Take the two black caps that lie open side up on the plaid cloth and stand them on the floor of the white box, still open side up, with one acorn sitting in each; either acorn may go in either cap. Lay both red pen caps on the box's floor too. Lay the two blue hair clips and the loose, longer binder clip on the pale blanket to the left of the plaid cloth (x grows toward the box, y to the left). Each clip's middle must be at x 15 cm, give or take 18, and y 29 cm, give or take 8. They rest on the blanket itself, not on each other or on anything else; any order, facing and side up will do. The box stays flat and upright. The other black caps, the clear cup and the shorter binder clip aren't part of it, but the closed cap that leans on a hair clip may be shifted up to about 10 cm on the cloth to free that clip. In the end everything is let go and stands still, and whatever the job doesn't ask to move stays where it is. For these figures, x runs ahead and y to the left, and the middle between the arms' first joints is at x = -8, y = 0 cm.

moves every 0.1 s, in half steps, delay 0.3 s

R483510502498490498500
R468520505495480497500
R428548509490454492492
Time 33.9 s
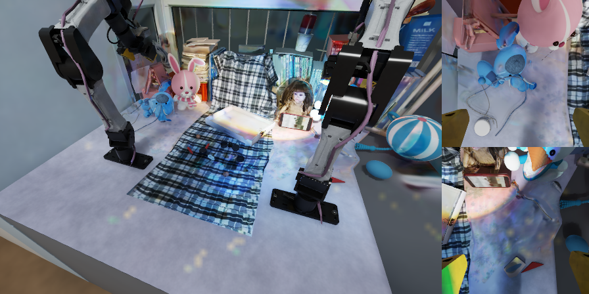C539 R596558403515588545595500467095 L414556469517586547594500467094

R395562512487432487492
R368576512484416482488
R366576515484410478492
R367580520484408478489
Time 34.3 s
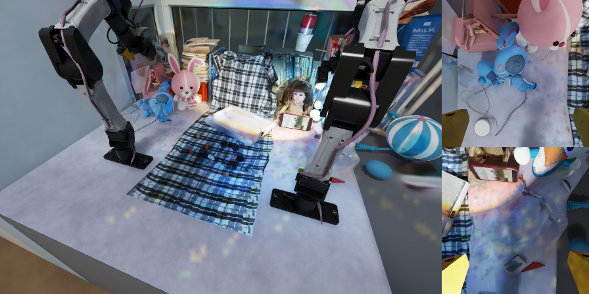C539 R590564404510590542598499480090 L414556469517586547594500467094

R371582520484408478493
R372584523484408478489
R372592525482406478492
R370594524482406480489
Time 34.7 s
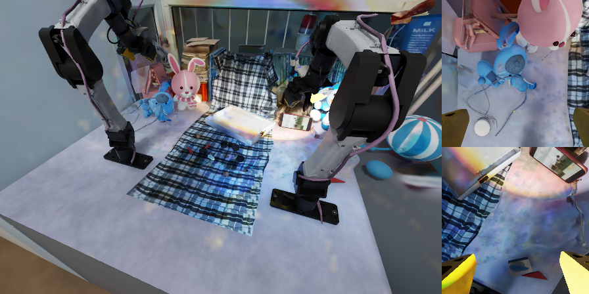C539 R565577407498594533595491530076 L414556469517586547594500467094

R368594524482406480493
R366592522482404480489
R366592522480404481492
R368584524481402484489
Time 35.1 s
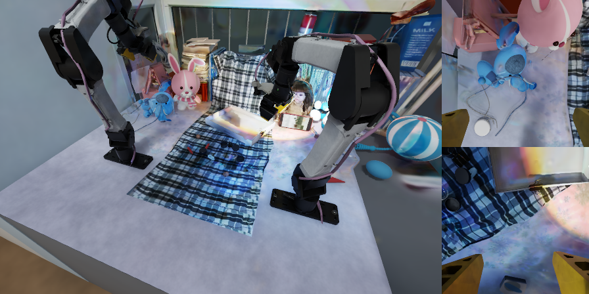C539 R542592411494598520567489574062 L414556469517586547594500467094

R367576526483402484493
R384566517486422489494
R400560509490444492500
R434542502493470494500
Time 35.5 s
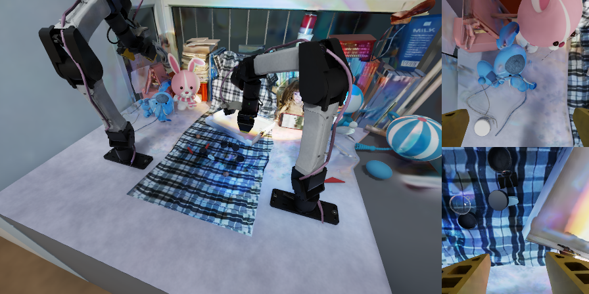C539 R519608416497600506522495597049 L414556469517586547594500467094

R453528500495484497500
R476512497497492497500
R491506494495496497500
R500502490495498497500
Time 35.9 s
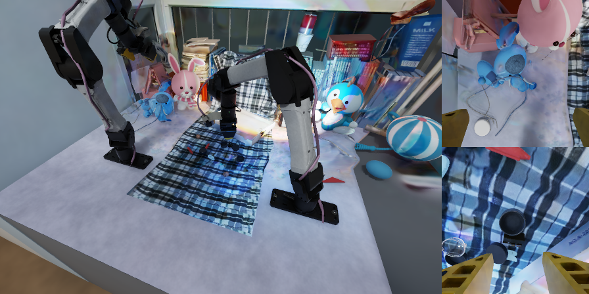C539 R503619419499600502494498600045 L414556469517586547594500467094

R500502490495498495500
R503504488493498494500
R503504488493498494500
R503504486493498494500
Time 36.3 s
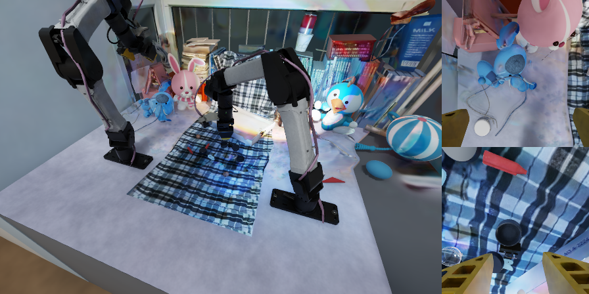C539 R500619419498600502493497600045 L414556469517586547594500467094

R505504487495498497500
R504502491
R503500495
hold
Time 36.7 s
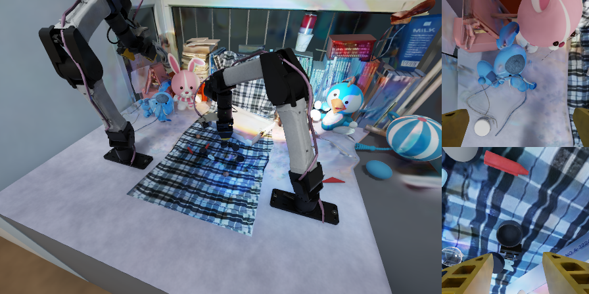C539 R500620419500600501493499600045 L414556469517586547594500467094

hold
hold
hold
R497514493
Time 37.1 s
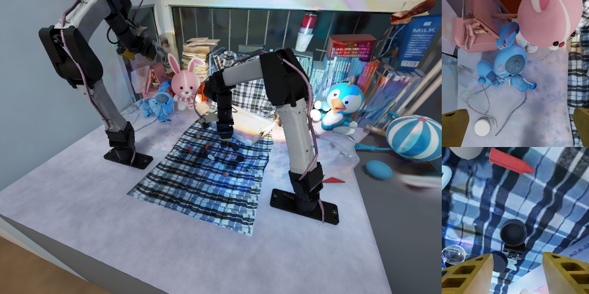C539 R500620418501600500492500600045 L414556469517586547594500467094

R495528487
R494542489
R491546496
R490540506
R490538510503502503500
R492528508
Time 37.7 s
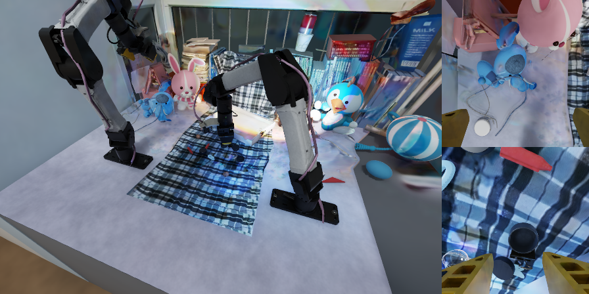C539 R501624416502600498491502600045 L414556469517586547594500467094

R492520507
R495512503
R496510501
R498510502
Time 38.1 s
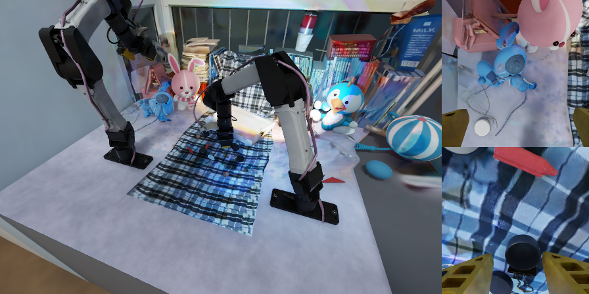C539 R500628416501600499491501600045 L414556469517586547594500467094

R498508502
R498508500
R500506500
R500504500500502500476
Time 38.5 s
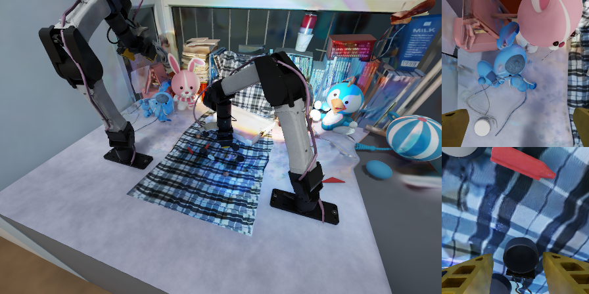C539 R500628416501600500490500600045 L414556469517586547594500467094

R500500500500502500476
R500500500500502500487
R500500500500502500491
R500500500500500500491
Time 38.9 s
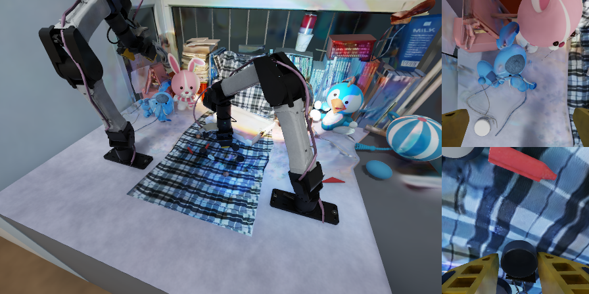C539 R500629416501600500491500600033 L414556469517586547594500467094

R500500500500500500491
R496486499 L514510491500508500500
R492474498 L529520482500516502500
R494446501 L564544459497534503491
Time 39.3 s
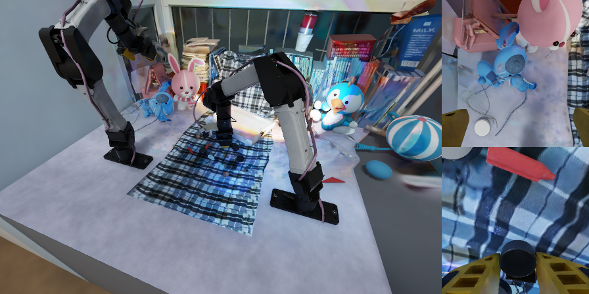C539 R500629416501600500492500600031 L414556469517586547594500467094

R493422505 L595556439501550504491
R513402532 L617566426503562505487
R538392551 L621568424503564505492
R570414589500502500490 L622570429505566503488
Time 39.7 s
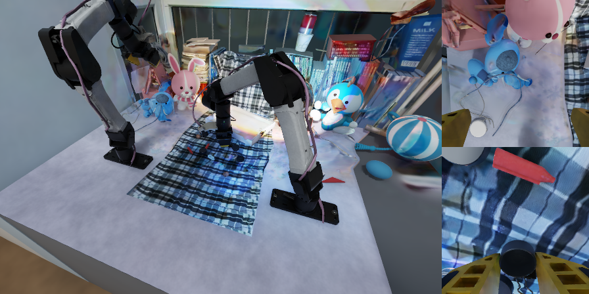C539 R499627416501600499492501600031 L420562466520588542591500458088

R602448621497506497490 L623572433505566503492
R618488633491504494490 L623574433505564503488
R616504632489502493490 L625570434506564501492
R598518612491496496490 L629574434504564501488
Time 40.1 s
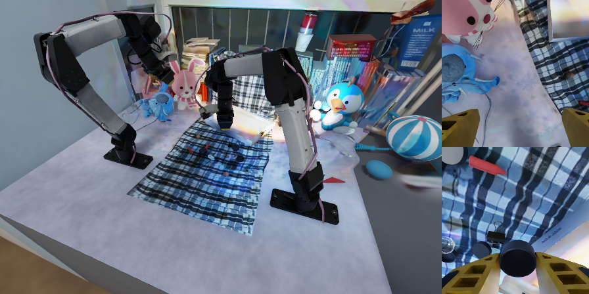C539 R502612428498600504495496600031 L440576452531591529569500427073

R582526592495494497490 L631580435502566502492
R558530552493492496490 L632582433500566500489
R539530529492490498490 L634580431500568500493
R521514507494490499490 L635580426498570498488
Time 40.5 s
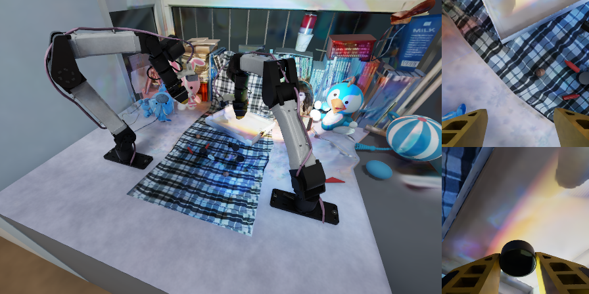C539 R520614453499600503502497600031 L460589439535592516538501408058

R512498501498492500490 L636578424497574497491
R509488498 L628564432497554493495
R507488497 L623548443498534489500
R508488500 L597526458499518487500
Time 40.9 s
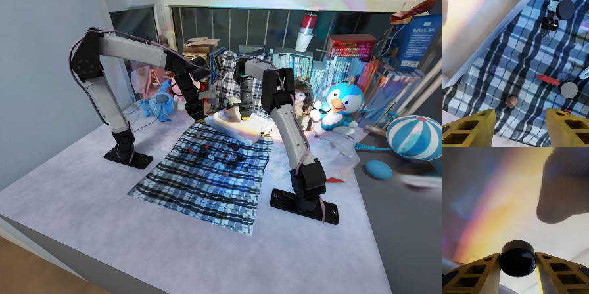C539 R525620458501600500500500600031 L479606427532595501503500400043

R508486500 L574514471499508487500
R506486499 L544500485498502491500
R506486499 L526494492497498493500
R504486501 L518492494
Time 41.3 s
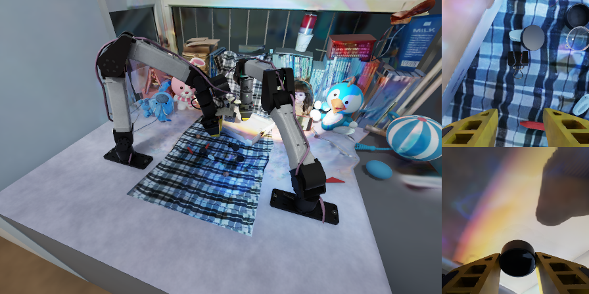C539 R525621458501600499498501600031 L495616419532595494483500401041

R504486501 L512492492
R502486502 L510494492
R499488504 L508494492
R499488504 L508496493
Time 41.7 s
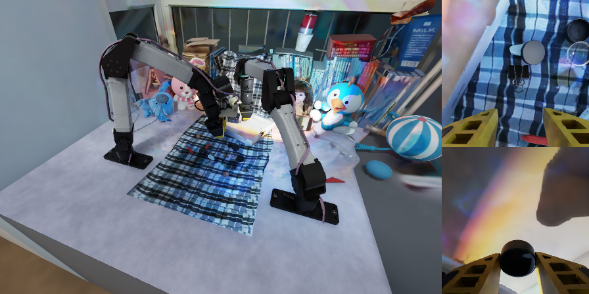C539 R526621458501600498497502600031 L499617419535594494483500401041

R497490503 L503498495
R500492502 L501500496
R500492502 L499502496
R500494502
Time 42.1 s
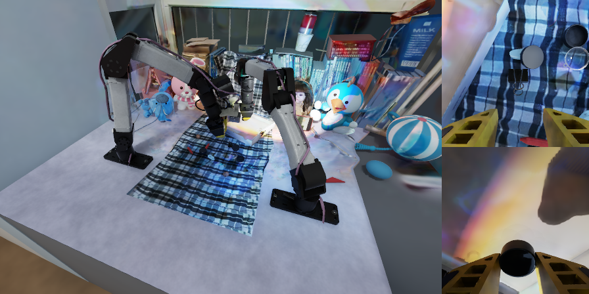C539 R526620458501600498497502600031 L500616418536593494484500401041

hold
hold
R500504500
R500504500
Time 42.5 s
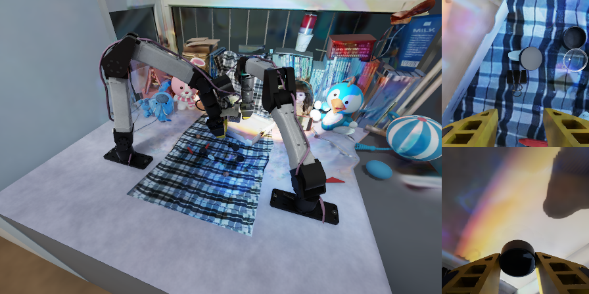C539 R526619458501600500497500600031 L500616418536593494484499401041

R500504500
R500504500
R498504500
R500504500
R498504498
R498504498
R500504500
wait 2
R498510500 L507514504500502500500
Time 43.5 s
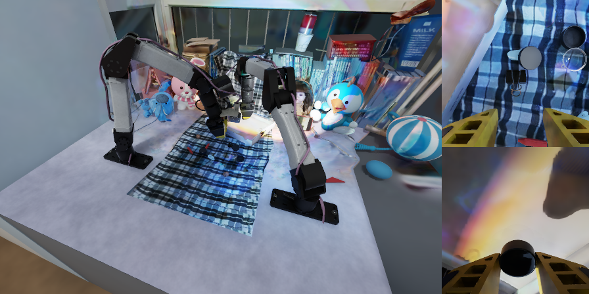C539 R526619458501600500498500600031 L500616417535593493484499401041

R498520500 L515528505500504500500
R500532500 L523546505
R500534502 L530550505
R496526507 L532544503503504495500
R496516509506500501490 L531540501504504493500
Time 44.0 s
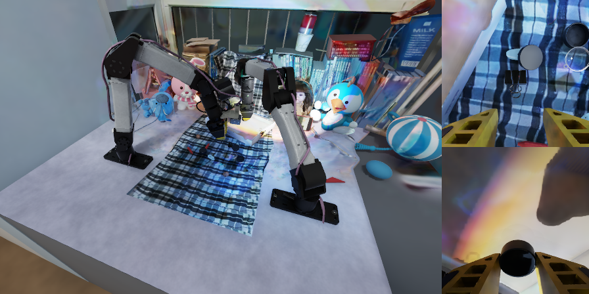C539 R526622457501600498498502600031 L500619417533594493484498401041

R495508511508500502490 L525532499504504493500
R496506509506500501490 L520528500503502495500
R497502505 L510520502
R497496505 L503514503
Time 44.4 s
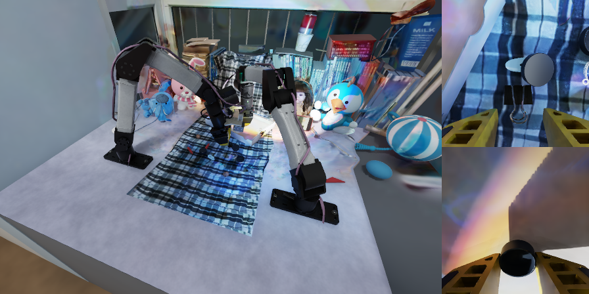C539 R526628457501600497498503600031 L504627417533594492483498402041

R497496503 L500508502
R500496502 L498506502
R500496500 L498508502
R500496500 L496508501
